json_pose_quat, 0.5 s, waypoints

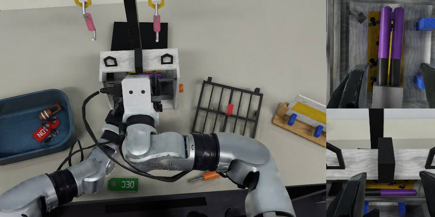R 368 30 198, 98 -2 -22, -2 -100 2, 43. L 379 48 97, 90 -44 -1, -2 0 -100, 41. Camera 64 3 709, 41 -2 -91, -6 -100 0
{"right": {"position": [0.368, 0.030, 0.198], "rotation": [0.012, 0.780, -0.002, 0.625], "gripper": 0.043}, "left": {"position": [0.379, 0.048, 0.097], "rotation": [0.368, -0.377, 0.604, -0.598], "gripper": 0.041}}

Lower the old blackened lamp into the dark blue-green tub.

{"right": {"position": [0.369, 0.029, 0.197], "rotation": [0.008, 0.781, 0.000, 0.624]}, "left": {"position": [0.383, 0.051, 0.100], "rotation": [0.375, -0.379, 0.599, -0.598], "gripper": 0.042}}
